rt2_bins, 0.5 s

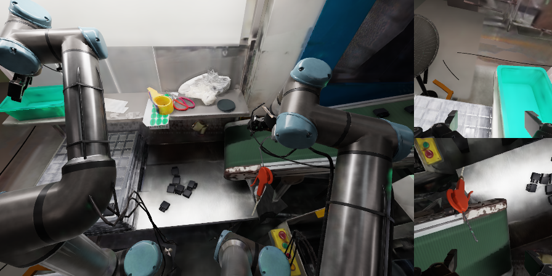R 364 -186 491, 28 2 -96, 20 98 7, 88. L 419 691 604, -3 65 -76, 96 23 16, 88. Camera -76 27 949, 68 0 -74, 4 -100 3

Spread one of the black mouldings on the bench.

0 128 128 128 127 128 127 0 128 128 128 128 128 128 1
